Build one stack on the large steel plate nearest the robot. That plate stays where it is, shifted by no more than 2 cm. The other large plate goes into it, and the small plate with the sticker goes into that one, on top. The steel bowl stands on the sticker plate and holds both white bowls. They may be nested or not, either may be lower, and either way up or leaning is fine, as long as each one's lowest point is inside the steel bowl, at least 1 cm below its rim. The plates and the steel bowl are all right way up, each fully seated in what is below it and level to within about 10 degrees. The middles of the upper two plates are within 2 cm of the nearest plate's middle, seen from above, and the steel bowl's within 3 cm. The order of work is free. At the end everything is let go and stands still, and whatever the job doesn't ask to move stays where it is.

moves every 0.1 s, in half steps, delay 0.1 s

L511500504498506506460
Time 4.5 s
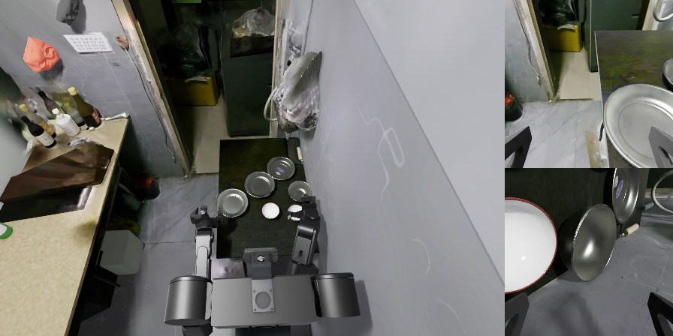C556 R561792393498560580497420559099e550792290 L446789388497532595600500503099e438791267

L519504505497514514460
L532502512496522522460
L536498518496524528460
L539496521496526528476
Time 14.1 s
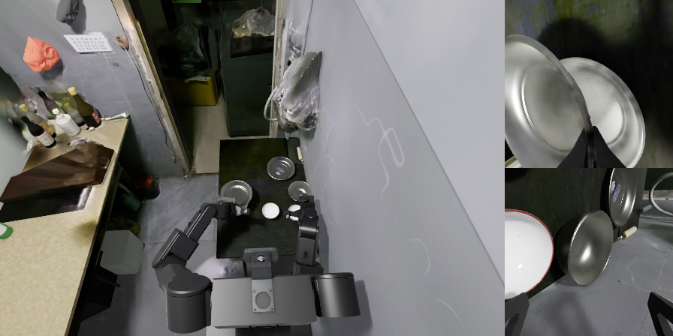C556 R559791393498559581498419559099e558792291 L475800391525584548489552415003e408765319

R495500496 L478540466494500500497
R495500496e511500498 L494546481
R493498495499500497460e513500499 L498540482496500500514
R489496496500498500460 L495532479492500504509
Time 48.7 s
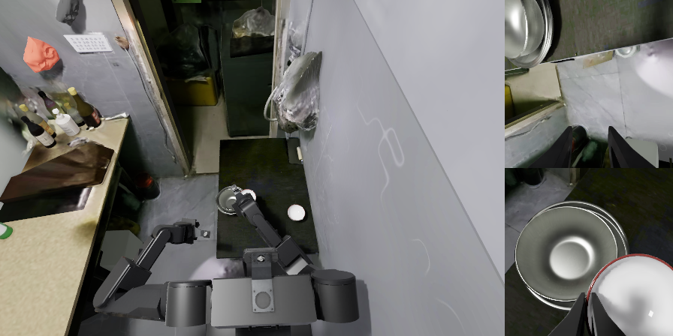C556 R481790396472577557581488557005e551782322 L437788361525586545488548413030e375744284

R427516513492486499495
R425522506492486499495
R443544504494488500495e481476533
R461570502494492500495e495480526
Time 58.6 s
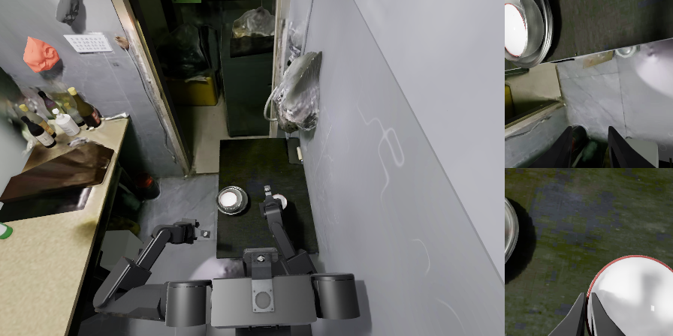C556 R518792394497577564598489517005e560789305 L437788361525586545488548413030e375744284

R429508501496476500496
R422510503494474500496
R448510502494484500496
R440508501495482502496
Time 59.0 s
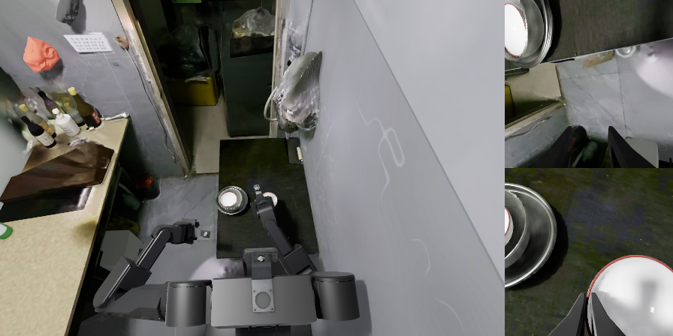C556 R506791395489577563595489530005e559786312 L437788361525586545488548413030e375744284

R427508500495476502496e492484538
R415508500494474500496e488478549
R444504502497482497496
R448510502496484500496
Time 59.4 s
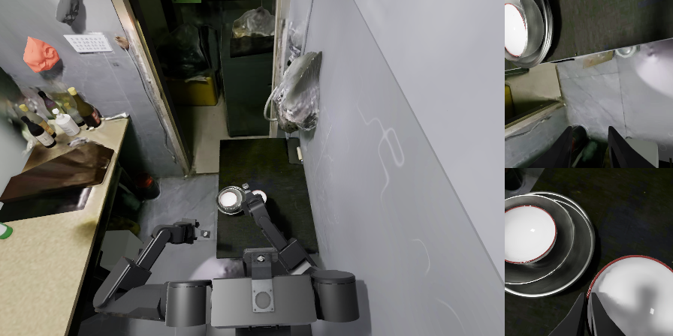C556 R494790397480578560590490543005e556783319 L437788361525586545488548413030e375744284

R429514497493476502496
R413508499494472500496e478472547
R440502501497484501496e490476543
R449508504499484497496
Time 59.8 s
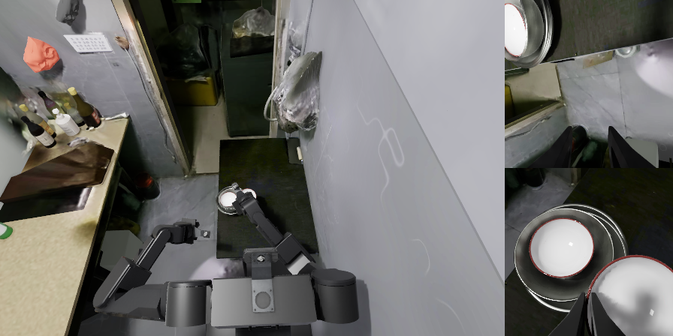C556 R481789397471578556583491555005e553780325 L437788361525586545488548413030e375744284

R436516499494478498496
R423516501493474497496
R441506499496482500496e481472538
R451528499496486499496e488474532
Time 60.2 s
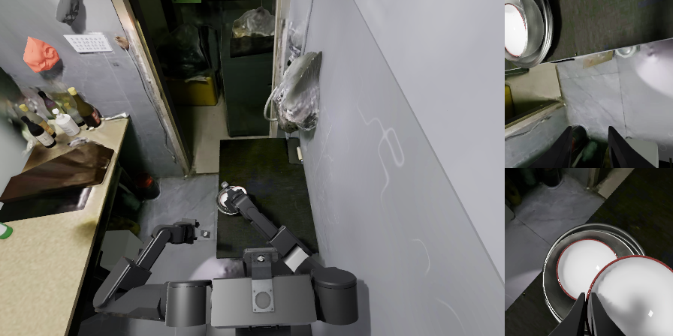C556 R470789399463578551574491566005e550775332 L437788361525586545488548413030e375744284

R453554499498482495496
R460568500492484493496
R472564494491492496496
R481556493494496500496
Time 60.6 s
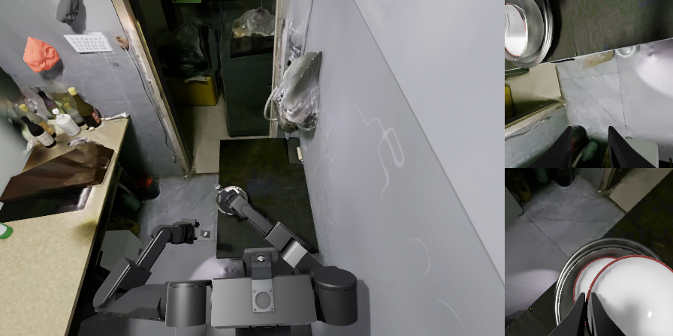C556 R462795400460578548567490573005e547771336 L437788361525586545488548413030e375744284

R493544491494498498514e505492510
R498532489493500497509e508490514
R503516497500498496506
R513514505
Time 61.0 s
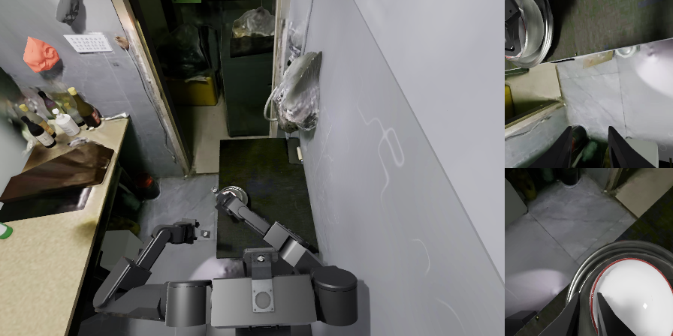C556 R459799399458578547566491575014e546770338 L437788361525586545488548413030e375744284

R519504490
R522488481
R519456471497498501540e532498506
R513436464497498503540e528494511
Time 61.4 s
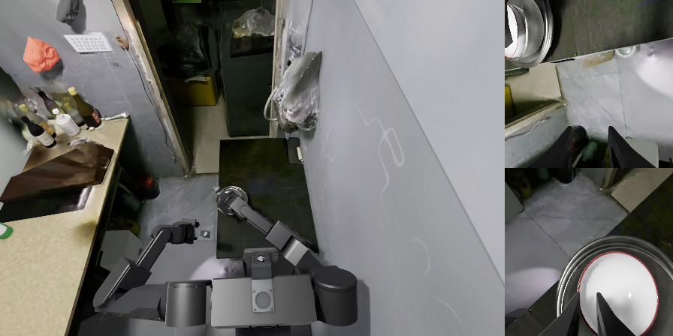C556 R462796399460579547567490574020e549770339 L437788361525586545488548413030e375744284

R504422465499496502533
R496410471501496503514
R494428476500496504505
R494448483
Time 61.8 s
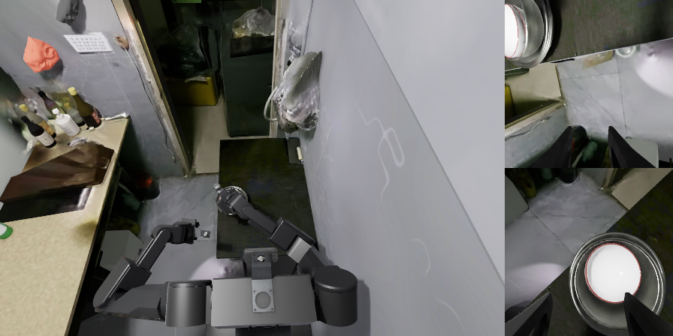C556 R464781393460579546566490574059e552768341 L437788361525586545488548413030e375744284

R496482488e504484517
R496498492e508486514
R501506496
R504514495
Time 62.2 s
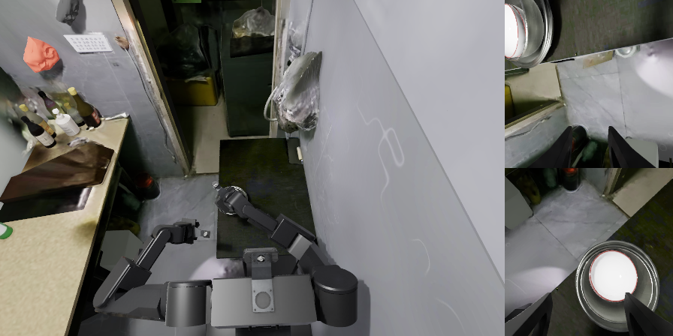C556 R463775392458578547566491575059e552765344 L437788361525586545488548413030e375744284

R504516495
R504516495
R502514494
R501510496
R501506498
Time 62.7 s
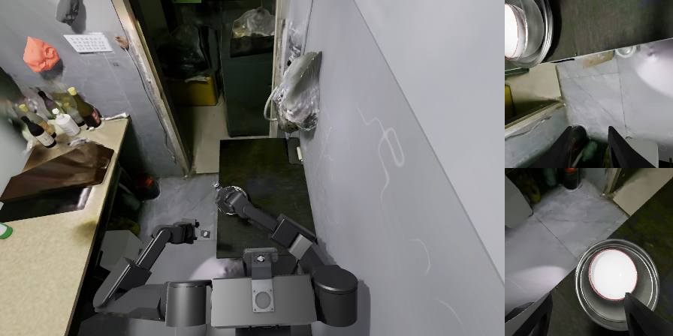C556 R464776392458578546566491575059e553765344 L437788361525586545488548413030e375744284

R501506498
R501504498
hold
hold
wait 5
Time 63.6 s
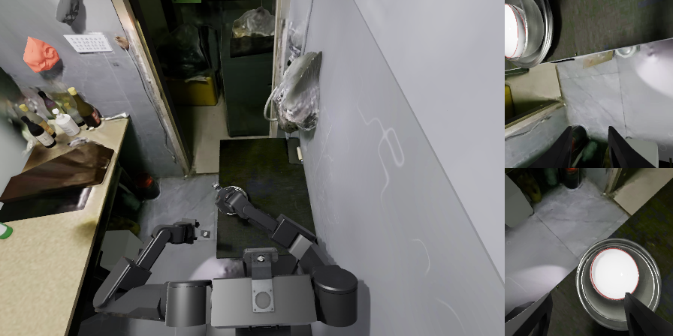C556 R463776391458579546566491575059e553765344 L437788361525586545488548413030e375744284

hold
hold
hold
hold
